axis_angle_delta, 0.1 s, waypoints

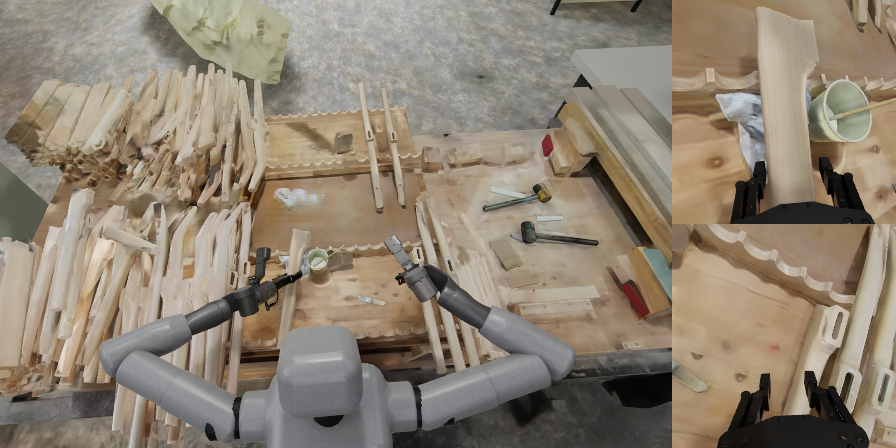R 421 -273 136, 55 -6 -83, 40 -85 33, 34. L 468 115 58, 62 -46 -63, -14 -86 49, 54. Camera -95 -15 1206, 56 -3 -83, -5 -100 0

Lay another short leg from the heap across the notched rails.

right position: -1.6 -3.1 -1.4; rotation: 0.00 -0.14 -0.99 12.5; gripper: 3.5
left position: -0.2 0.1 -0.4; rotation: -0.18 0.97 0.16 0.4; gripper: 5.5
